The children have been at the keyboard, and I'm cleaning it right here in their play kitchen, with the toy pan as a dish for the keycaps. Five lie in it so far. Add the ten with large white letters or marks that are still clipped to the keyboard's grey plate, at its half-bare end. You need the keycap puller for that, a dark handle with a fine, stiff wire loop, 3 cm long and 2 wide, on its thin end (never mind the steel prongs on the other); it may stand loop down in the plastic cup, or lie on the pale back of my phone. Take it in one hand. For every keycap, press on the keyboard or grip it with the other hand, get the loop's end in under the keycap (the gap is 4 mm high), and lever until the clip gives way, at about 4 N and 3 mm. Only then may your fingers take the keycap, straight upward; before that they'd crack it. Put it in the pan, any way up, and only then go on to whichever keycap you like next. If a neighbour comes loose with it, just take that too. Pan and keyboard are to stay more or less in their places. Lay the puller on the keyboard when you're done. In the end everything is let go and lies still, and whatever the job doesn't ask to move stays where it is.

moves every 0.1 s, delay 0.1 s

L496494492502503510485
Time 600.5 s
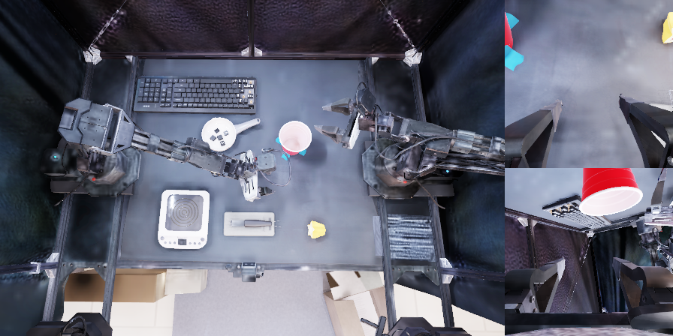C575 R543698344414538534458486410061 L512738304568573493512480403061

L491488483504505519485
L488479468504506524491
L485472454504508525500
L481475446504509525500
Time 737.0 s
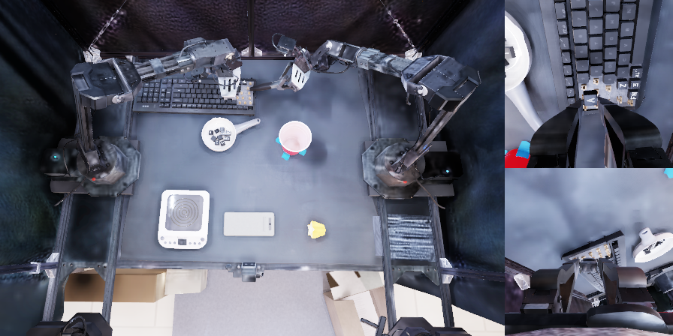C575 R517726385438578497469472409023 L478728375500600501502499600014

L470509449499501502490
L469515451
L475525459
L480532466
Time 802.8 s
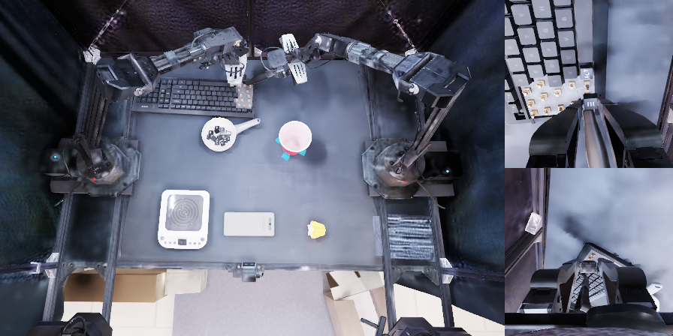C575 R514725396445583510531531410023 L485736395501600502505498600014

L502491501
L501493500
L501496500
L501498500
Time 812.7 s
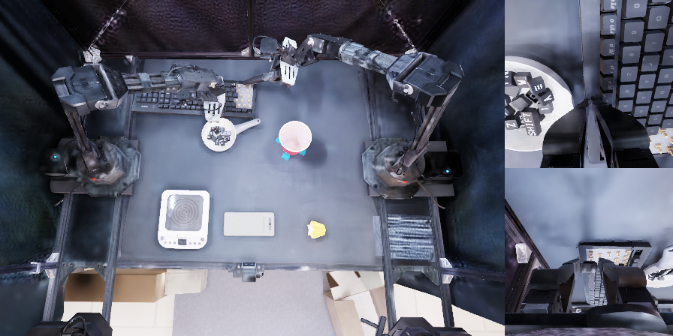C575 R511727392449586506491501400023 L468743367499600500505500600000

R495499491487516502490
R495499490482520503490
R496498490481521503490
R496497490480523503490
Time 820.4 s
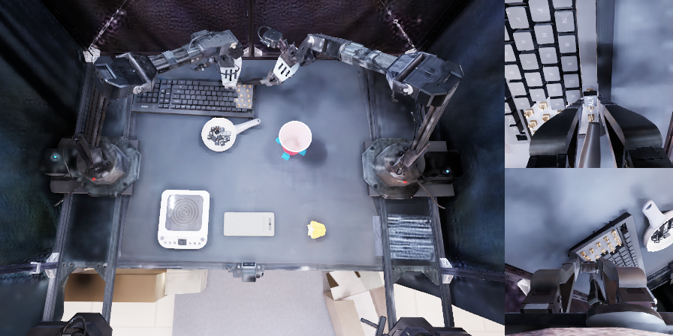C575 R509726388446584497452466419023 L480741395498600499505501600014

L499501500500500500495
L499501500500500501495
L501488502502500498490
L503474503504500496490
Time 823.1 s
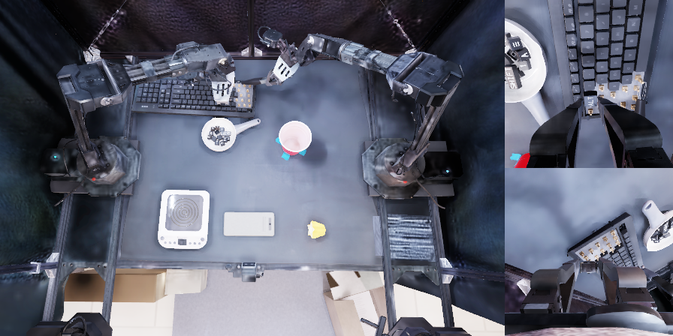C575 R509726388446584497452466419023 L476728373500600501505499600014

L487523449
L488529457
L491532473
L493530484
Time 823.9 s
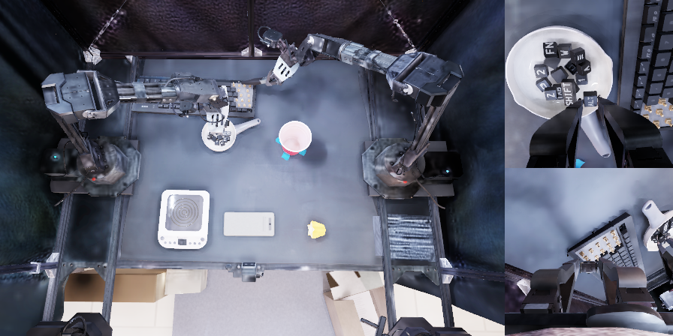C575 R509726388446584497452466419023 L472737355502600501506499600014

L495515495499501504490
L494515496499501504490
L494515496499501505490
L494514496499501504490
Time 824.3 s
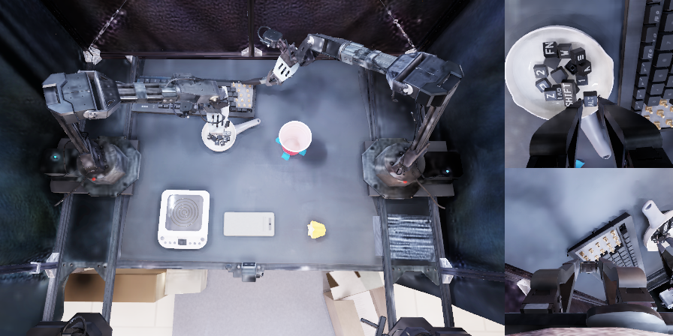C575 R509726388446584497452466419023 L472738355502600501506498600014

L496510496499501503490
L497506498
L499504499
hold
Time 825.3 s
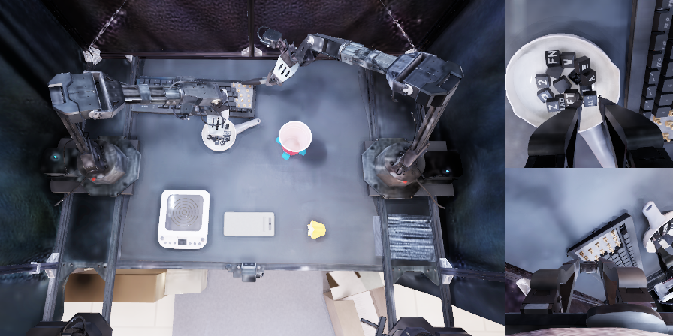C575 R509726388446584497455468417023 L471741354499600501506500600019

R509498511510484503490 L498474500
R507491510508489503490 L493457500
R504486507505496503490 L490445501501500497500
R498487502506497507490 L482444500501500497526
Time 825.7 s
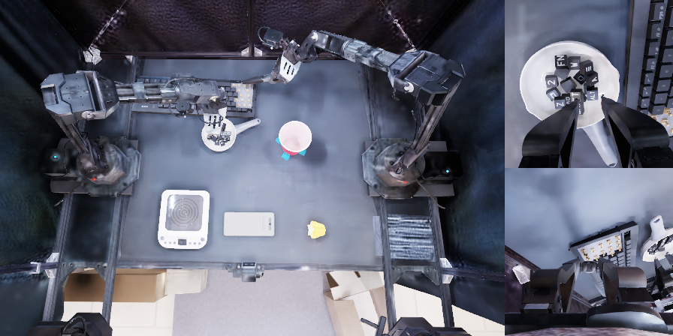C575 R511725390444583496469475408023 L468734353496600500506501600022

R493487500508496511490 L476446500501500497526
R486494498509496513490 L473458501500499498516
R481499496509496514490 L473469501
R475504495509496514490 L483482502
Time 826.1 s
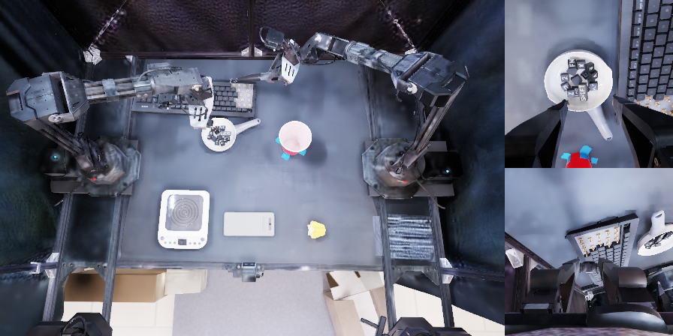C575 R507723390435576500478481404023 L461718352498600500507500600047

R472510492508495513490 L492491502
R471516490507495512490 L497496502
R471518491507496512490 L497497502
R470519492506496513490 L498497502
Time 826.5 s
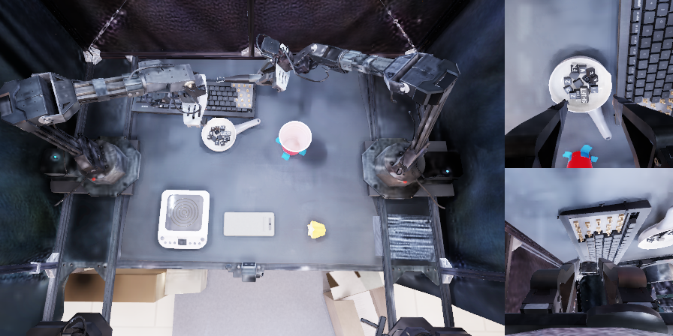C575 R496726389422562505488493401023 L458716352498600500507500600047

R469520492506496513490 L498497502
R470521493505496513490 L499498502
R470521495505496513490 L499498502
R473515495503498509490
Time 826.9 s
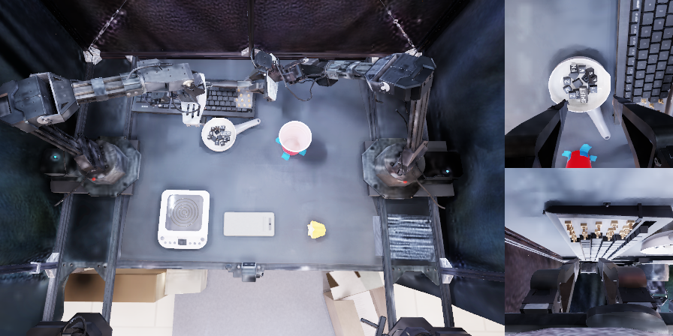C575 R488733387414551505494501400023 L458715352498600500506500600047

R478510496500499505490
R486505496
R493505497
R497503498
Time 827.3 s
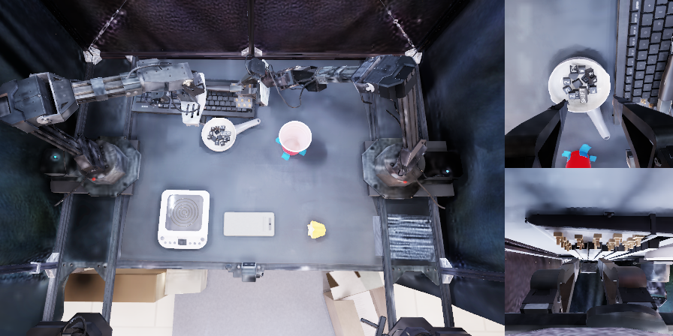C575 R482738387412547505495502400023 L458715353498600500506500600047

R497501498
R498499498
R498498498
R498497498
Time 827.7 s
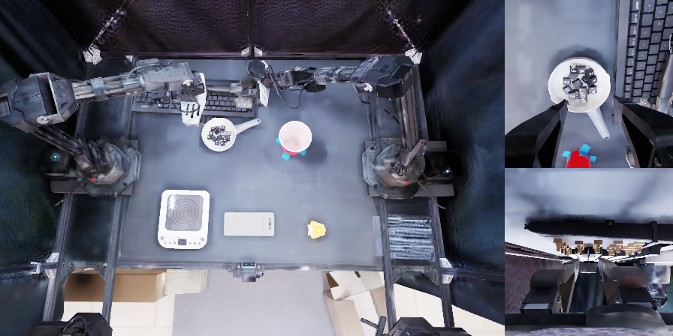C575 R482739387412546505495502400023 L458715353498600500506500600047

R498498498
R498498498
R498498498
R498498498
R499499499
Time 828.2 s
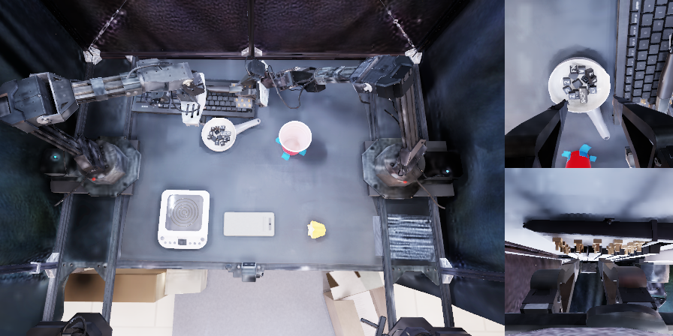C575 R481739386411546505496502400023 L458715353498600500506500600047

hold
hold
hold
R500499500500501500522
R500499499500500500522
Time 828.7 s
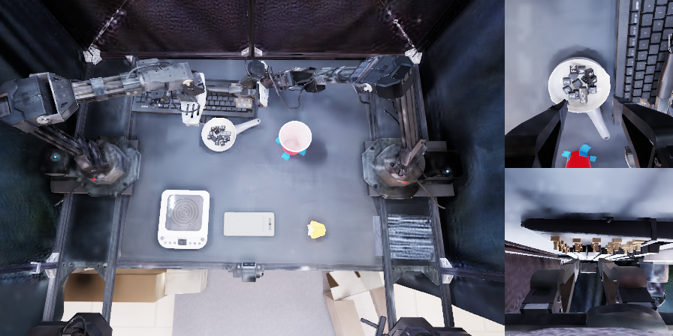C575 R481739386411546505496502400024 L458715353498600500506500600047

R500500500500500500518
hold
hold
hold
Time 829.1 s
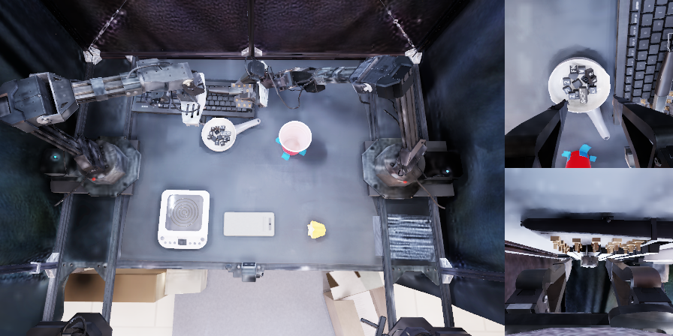C575 R481738386411545505496502400043 L458715353498600500506500600047

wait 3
R504492499
R508483499
R515469500
R521460501
R526457503
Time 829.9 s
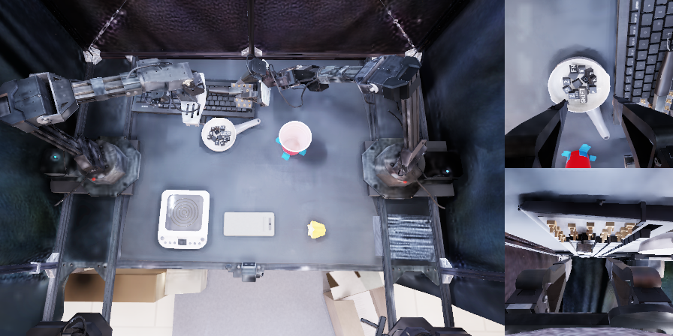C575 R483733384411546503497502400043 L458715353498600500506500600047

R529457504
R525464503
R521471503
R514485502
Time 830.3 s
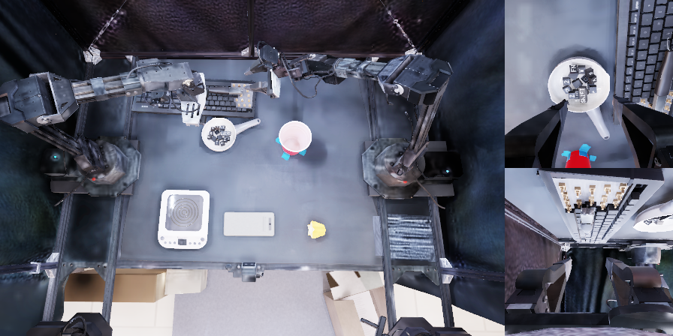C575 R490719385411545504497502400043 L458715353498600500506500600047

R509494502
R506499503
R505500503
R505500503
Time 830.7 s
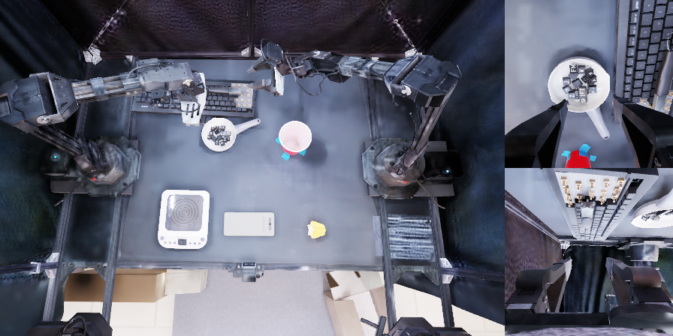C575 R492716384411545503498503400043 L458715353498600500506500600047

R504499504
R503500503
R502499502
hold
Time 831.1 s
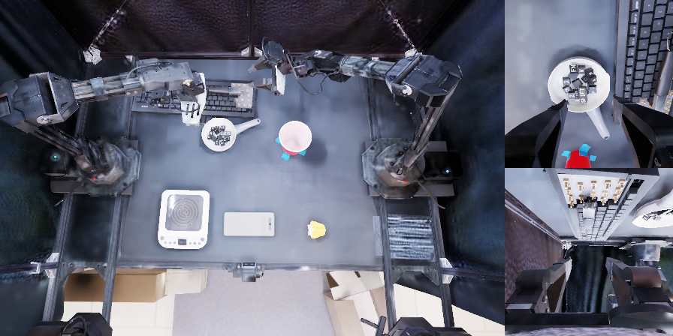C575 R493716385411545504496502400043 L458715353499600500506500600047

hold
hold
hold
hold
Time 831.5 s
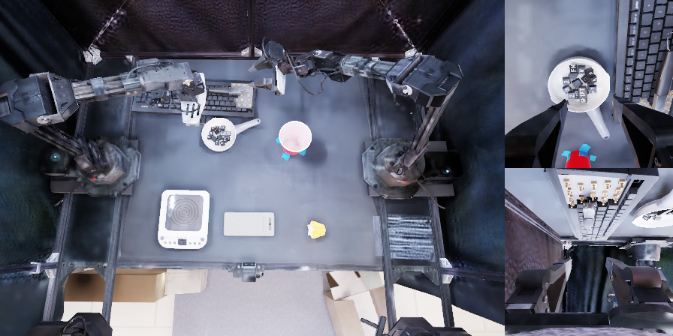C575 R493716385411545504496502400043 L458715353499600500506500600047

hold
hold
hold
hold
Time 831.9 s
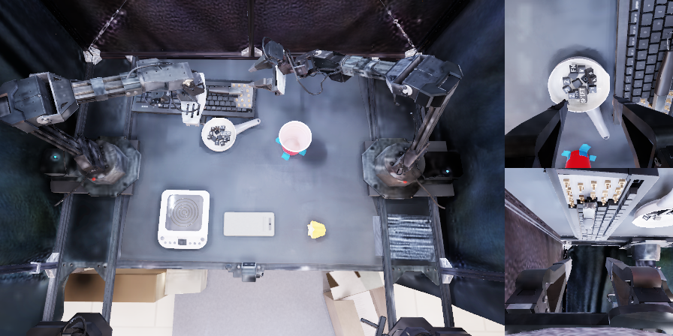C575 R493716385411545504496502400043 L458715353499600500506500600047

hold
hold
hold
hold
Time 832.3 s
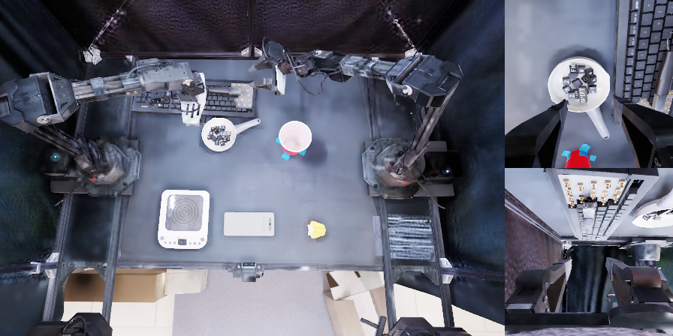C575 R493716385411545504496502400043 L458715353499600500506500600047

done
